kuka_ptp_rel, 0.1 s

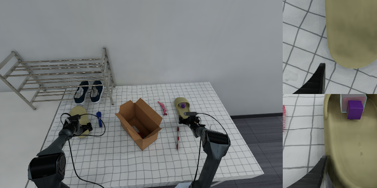R joints -18 121 -56 -28 -30 17, 492 -381 28, 84 2 -54, 1 -100 -1, 93. L joints 5 97 -59 9 36 -25, 366 365 80, 33 15 -93, 40 -92 -1, 99. Camera -73 -9 926, 67 -3 -74, -4 -100 1

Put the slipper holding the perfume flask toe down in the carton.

R: PTP_REL {A1 -0.01, A2 0.18, A3 -0.09, A4 -0.06, A5 -0.15, A6 0.22}
R: GRIP(52.2)
L: GRIP(99.5)
